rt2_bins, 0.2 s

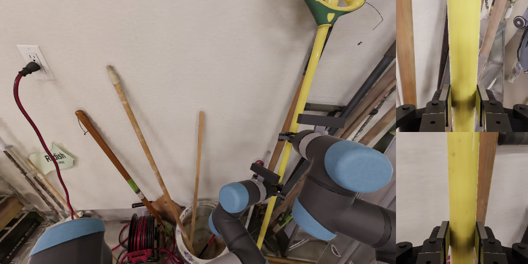R 416 -295 1007, 87 -32 -39, -32 -94 6, 22. L 372 -284 799, 43 -82 -38, -84 -52 18, 22. Camera 19 72 1287, 83 -7 -56, -5 -100 4

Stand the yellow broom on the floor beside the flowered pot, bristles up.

0 131 130 90 127 131 126 219 129 129 90 127 130 126 219
